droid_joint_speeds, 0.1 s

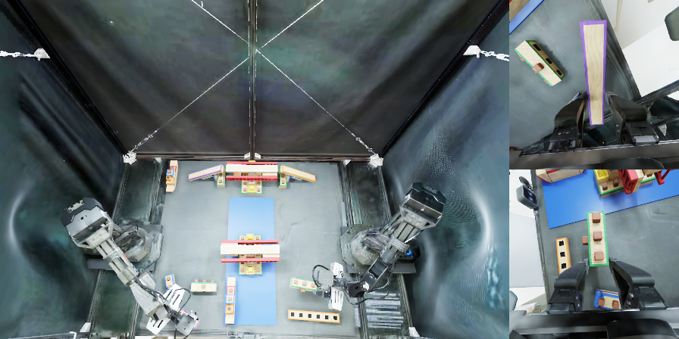R joints 58 -19 60 -55 44 112, -150 -239 91, 5 63 -78, 98 -19 -9, 31. L joints -49 -3 33 0 58 -21, -227 274 89, -2 -2 -100, -87 49 1, 31. Camera -248 -11 1233, 45 0 -89, 1 -100 1

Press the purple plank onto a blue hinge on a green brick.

[0.01, -0.08, -0.07, 0.27, 0.12, -0.08, 1.00, 0.16, -0.49, 0.37, 0.01, 0.16, 1.23, 1.00]
